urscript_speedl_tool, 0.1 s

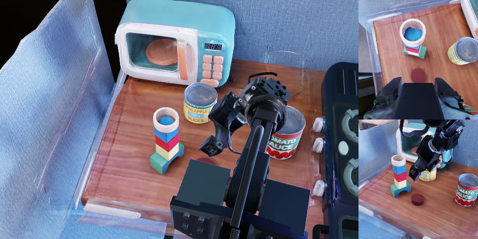R 58 604 419, -41 89 20, 43 0 90, 55. Camera 730, 0 80 60, 100 0 0

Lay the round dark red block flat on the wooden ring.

speedl(in_tool([-0.031, -0.015, 0.094, 0.07, 0.94, -0.31]), a=5)
rq_move(0)
